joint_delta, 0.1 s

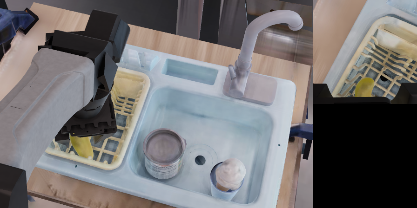R joints 1 103 80 -55 -18 -26, 337 39 61, 18 31 -93, 50 -85 -19, 42. Camera 35 -179 748, 50 15 -85, 29 -96 0

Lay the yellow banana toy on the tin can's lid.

R501496488517502513501
